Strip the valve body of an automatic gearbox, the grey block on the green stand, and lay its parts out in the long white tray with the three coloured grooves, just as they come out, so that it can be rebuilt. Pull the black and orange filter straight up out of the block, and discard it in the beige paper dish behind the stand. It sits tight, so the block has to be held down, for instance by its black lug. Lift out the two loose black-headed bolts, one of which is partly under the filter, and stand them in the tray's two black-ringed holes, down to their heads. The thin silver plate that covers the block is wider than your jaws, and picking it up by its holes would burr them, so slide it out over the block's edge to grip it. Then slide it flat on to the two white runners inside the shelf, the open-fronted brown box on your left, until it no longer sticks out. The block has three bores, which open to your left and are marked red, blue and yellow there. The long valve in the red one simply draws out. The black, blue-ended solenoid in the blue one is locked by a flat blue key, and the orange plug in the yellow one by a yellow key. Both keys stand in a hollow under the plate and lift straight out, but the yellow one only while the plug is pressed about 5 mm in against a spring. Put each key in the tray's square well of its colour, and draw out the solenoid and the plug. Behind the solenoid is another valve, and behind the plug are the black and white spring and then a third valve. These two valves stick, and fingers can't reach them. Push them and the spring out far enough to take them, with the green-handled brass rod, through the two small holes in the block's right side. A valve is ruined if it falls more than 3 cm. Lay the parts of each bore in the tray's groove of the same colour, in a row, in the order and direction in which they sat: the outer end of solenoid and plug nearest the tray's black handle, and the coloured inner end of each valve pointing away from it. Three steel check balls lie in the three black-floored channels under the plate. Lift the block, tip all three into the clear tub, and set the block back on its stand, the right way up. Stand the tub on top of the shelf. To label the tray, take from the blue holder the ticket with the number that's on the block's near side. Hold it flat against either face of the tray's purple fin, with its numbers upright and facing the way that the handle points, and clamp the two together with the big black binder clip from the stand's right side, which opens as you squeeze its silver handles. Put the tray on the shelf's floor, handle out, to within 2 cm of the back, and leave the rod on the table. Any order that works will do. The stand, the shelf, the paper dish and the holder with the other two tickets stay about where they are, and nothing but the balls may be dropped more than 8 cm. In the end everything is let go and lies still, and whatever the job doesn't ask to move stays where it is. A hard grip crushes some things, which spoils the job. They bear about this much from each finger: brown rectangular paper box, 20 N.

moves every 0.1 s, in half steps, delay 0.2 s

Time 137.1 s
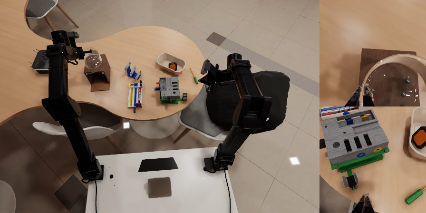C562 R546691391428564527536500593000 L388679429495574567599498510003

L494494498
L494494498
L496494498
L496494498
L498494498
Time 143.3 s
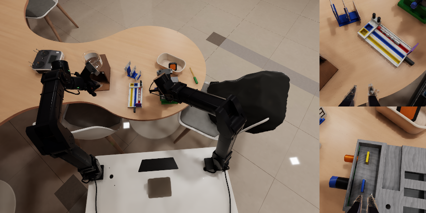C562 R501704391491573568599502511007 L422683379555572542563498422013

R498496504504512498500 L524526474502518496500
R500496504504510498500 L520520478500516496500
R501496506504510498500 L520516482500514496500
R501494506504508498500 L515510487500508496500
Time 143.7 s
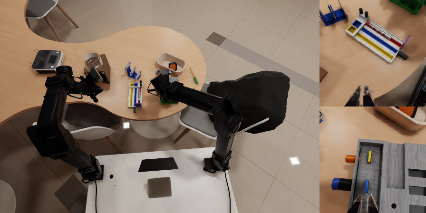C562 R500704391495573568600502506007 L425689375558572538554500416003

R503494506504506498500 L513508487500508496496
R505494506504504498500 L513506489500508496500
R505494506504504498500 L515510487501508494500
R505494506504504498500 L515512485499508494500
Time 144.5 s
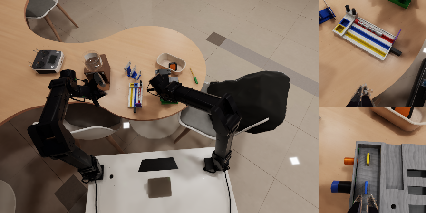C562 R500704392497573569600501503007 L427692372561572534548500413000

L506498495
L508498495
L508498495499502494500
L504500496
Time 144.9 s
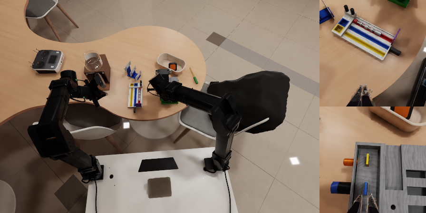C562 R500704392497572569600501503007 L427692372561571534548501412000

L502500496
hold
hold
hold
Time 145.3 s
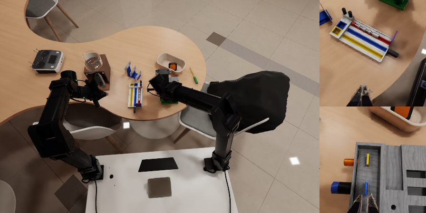C562 R500704392497572569600501503007 L428692372563570533547499412000

hold
R499508508
R499516516
R500518518
R499514514
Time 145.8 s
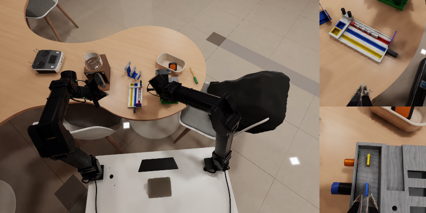C562 R500706393497572569600501503007 L428692372563570533547499412000

R497510510
R495512508
R498510504
R500512502
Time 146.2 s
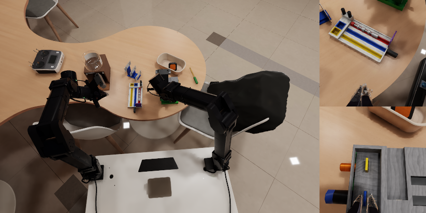C562 R500708395498572569600501502007 L428692372563570533547499412000

R500516502
R500512502
R498508500
hold
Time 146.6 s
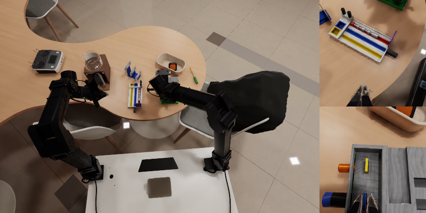C562 R500710395498572569600501502007 L428692372563570533547499412000

hold
hold
hold
hold
R500502500500498500493
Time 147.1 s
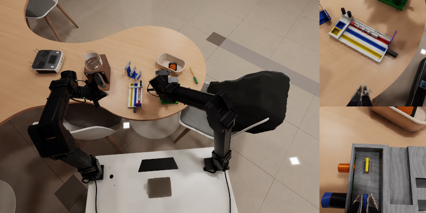C562 R500710395497572569600501503007 L428692372563570533547499412000

R502500500500500500493
hold
hold
hold
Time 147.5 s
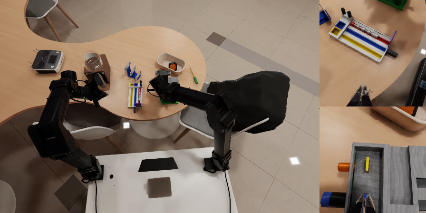C562 R500710395497572569600501503002 L428692372563570533547499412000

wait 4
R500486500
R500474500
R500462500
R500456500
R502452500
R500448498
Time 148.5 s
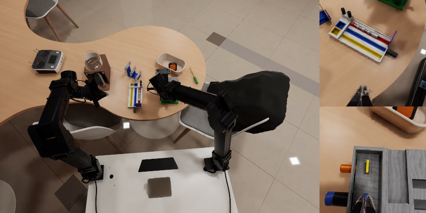C562 R500705395497573569600501504002 L428692372563570533547499412000

R477448506502490500499
R455450512502478500499
R434464517502468498499
R426478518500462496499
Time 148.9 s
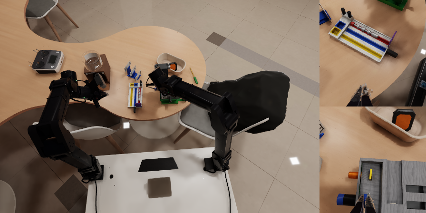C562 R495695398490572569599502511002 L428692372563570533547499412000

R443488513500470496499
R443502513500470496499
R434516519500468496499
R439520515500470498499
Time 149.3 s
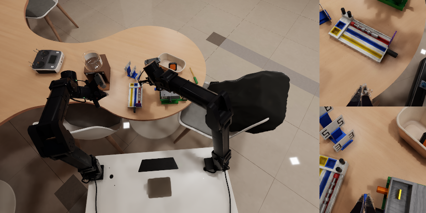C562 R483694401478572566595501530002 L428692372563570533547499412000

R445530513502472500499
R445536515504474500499
R442544519504474500499
R459530513504482500499
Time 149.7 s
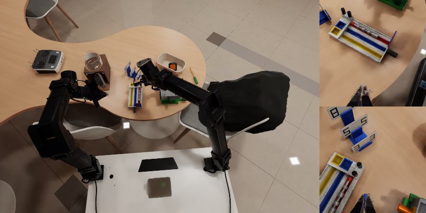C562 R473702403468573560589501546002 L428692372563570533547499412000

R465520511504484502499
R469516513504486502499
R469522513504486502499
R475520510504490500499
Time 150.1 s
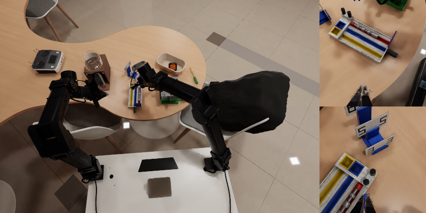C562 R468707405462573557584501554002 L428692372563570533547499412000

R479512508504492502499
R483502507504494502499
R485500507502494502499
R485502507502494500499
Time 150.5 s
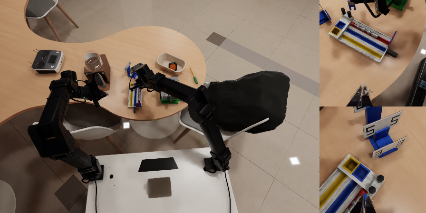C562 R465712406460573556582501558002 L428692372563570533547499412000

R485506507502494500499
R486510505502494500499
R486508505502494500499
R490502505
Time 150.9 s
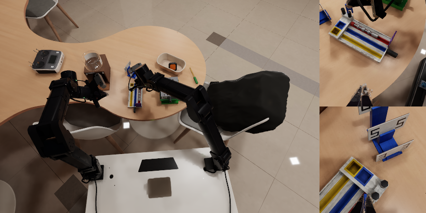C562 R463714406458573554580501560002 L428692372563570533547499412000

R494496503
R494494503
R496494504
R496494504
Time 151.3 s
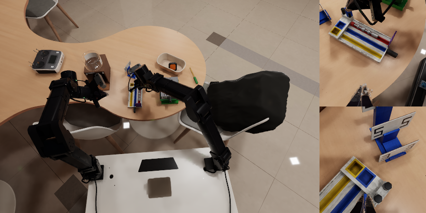C562 R463715407458573554579501562002 L428692372563570533547499412000

R496494504
R496496504
R496498502
hold
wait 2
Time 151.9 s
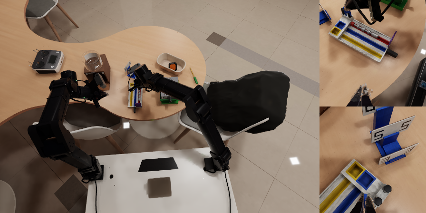C562 R462714407457572554579501562002 L428692372563570533547499412000

R489508509
R480518520
R478528522
R485528517
R489522513
R493512507
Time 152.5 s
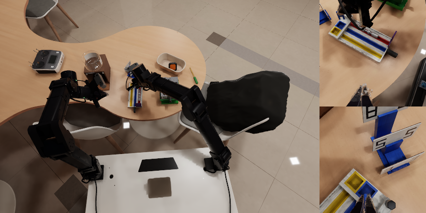C562 R458718411457572554579500562002 L428692372563570533547499412000

R498512504
R502514502
R502516502
R502510502
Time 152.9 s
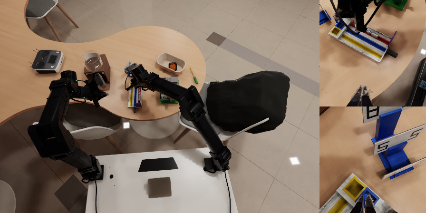C562 R457720412457572554579500562002 L428692372563570533547499412000

R502506500
R504506500
R502510500
R502510500
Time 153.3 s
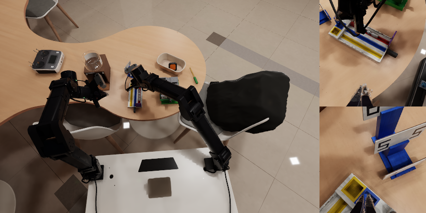C562 R457721413457572554579500562002 L428692372563570533547499412000

R504512500
R504512500
R502512500
R502510500
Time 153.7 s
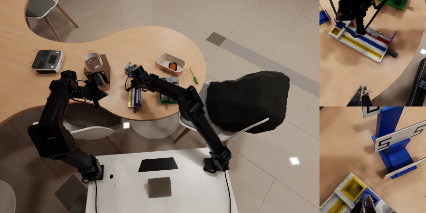C562 R457723413457572554579500562002 L428692372563570533547499412000

R504506500
R504504500500498500514
R504504500500498500508
R502502500500500500505
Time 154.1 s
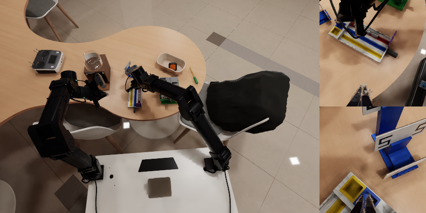C562 R457724413457572554578500562004 L428692372563570533547499412000

hold
hold
hold
hold
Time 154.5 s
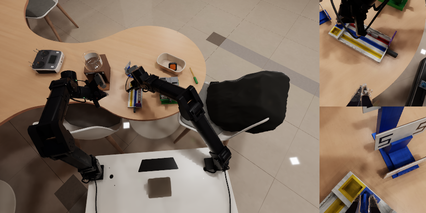C562 R457724413456572554578500563010 L428692372563570533547499412000

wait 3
R504484496 L517504513500504496500
R507468493 L532508529501508492500
R515456487500504500500 L548510544503510488500
R519450484502506502500 L558508551503510486500
R519458484502508502500 L554506549503510486500
R532460479502514502500 L554508547503510486500
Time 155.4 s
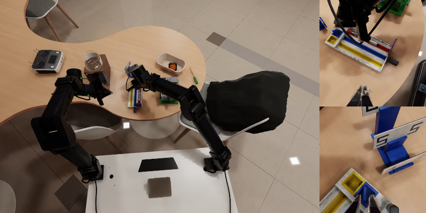C562 R460717410457572554579501561010 L437695379570566528541496409000

R546458474504522502500 L558510547503512484500
R550452474506524502500 L560510547503512484500
R550450476508526505500 L563512543504512482500
R554456476506528504500 L565512542504512482500
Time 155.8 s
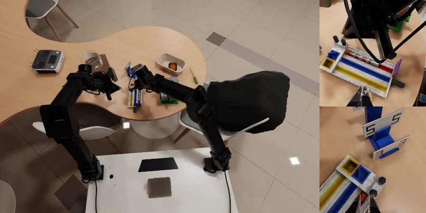C562 R468710404464572560586500552010 L447699388578559523533493406000

R554460478506528504500 L563514539503512484500
R555468487506528502500 L565514538503514484500
R557476491506530502500 L567516536504514482500
R557482495506528502500 L566518532504514482500
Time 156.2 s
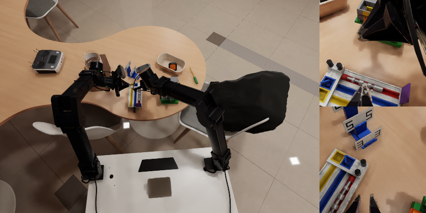C562 R477704400472570566592500539010 L457702394584552518526492404000

R556488501506528502500 L566518530504512482500
R555494509506528504500 L564516527504512482500
R551498512506528502500 L562516523503512484500
R533496509506520502500 L541506515503508488500
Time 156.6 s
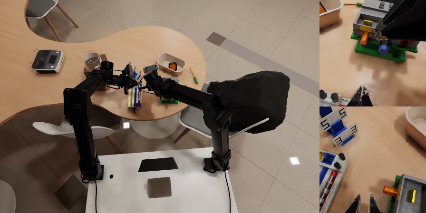C562 R487703399483568571597500524010 L469708399590542511516490402000

R527496508506516502500 L533504513503506490500
R527496510506514502500 L531502513505506490500
R527498510504514500500 L529506512503506492500
R523496510504512500500 L529506509502506494500
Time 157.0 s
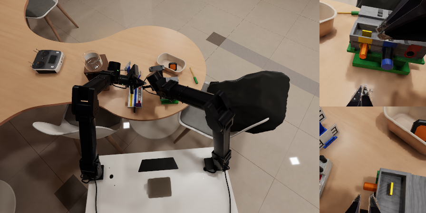C562 R494704400490566574599500513010 L477711402593536507511491401000

R519496508504510500500 L524502506502506494500
R514496505504508500500 L516498505502504494500
R513496507504508500500 L514498503
R513496507504508502500 L516498505502502496500
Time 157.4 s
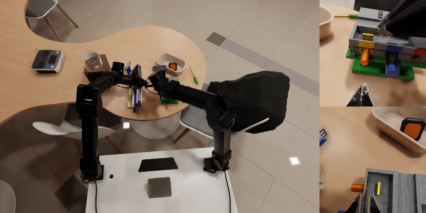C562 R497704401494566575600500509010 L480713403594533504508491401000

R517496507504508502500 L518500506502504496500
R515496507504508500500 L518502504500504496500
R513494507504508500500 L514500503
R508496505502506500500 L510496503
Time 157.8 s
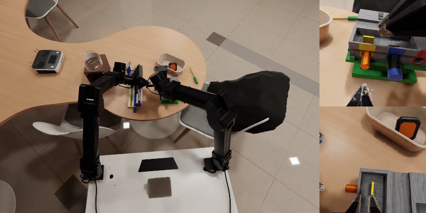C562 R498705401495565575600500506010 L482714403595532503506491401000

R506496504 L506494502
R506496504 L504492502
R506496504 L504494500
R504496502 L504496500
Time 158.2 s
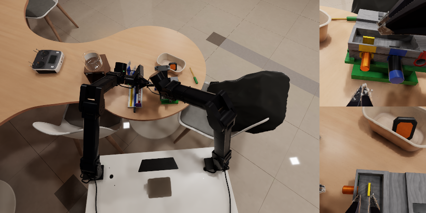C562 R499705401496565576600501505010 L483714404595532502506491401000

R502496502 L502496500
R502496502
hold
hold
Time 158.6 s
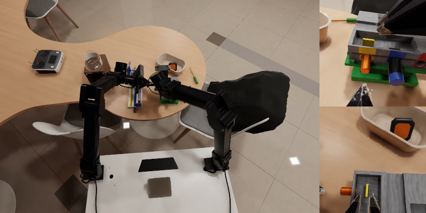C562 R499704402497565576600501503010 L483714404595531502505491401000

hold
R499510508 L508498501
R499516516 L516500501
R498520518 L520500502
R499520514 L518500502
R495518510 L514504503
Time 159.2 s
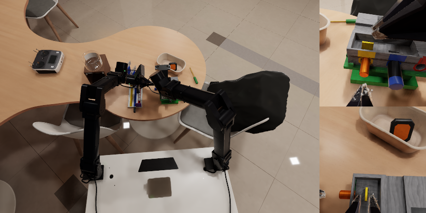C562 R500706404498565576600500502010 L486713403595530502505491401000

R493518507 L514506505
R494516503 L510508505
R496516502 L503508506
R496520502 L499508506
